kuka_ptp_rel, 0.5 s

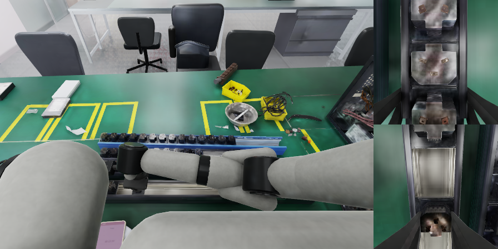R joints -21 -17 -76 -77 -25 78 -48, 350 223 80, 0 18 -98, 100 -1 -1, 32. L joints 5 64 4 -66 -6 -41 -77, 350 479 48, -1 -43 -90, -100 1 1, 62. Torso joints 698. Base. Camera 62 60 670, 70 0 -72, 0 -100 0

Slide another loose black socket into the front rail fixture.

R: PTP_REL {A1 2.39, A2 -7.81, A3 0.00, A4 9.71, A5 -1.37, A6 -2.02, A7 0.71}
R: GRIP(28.2)
L: GRIP(21.3)
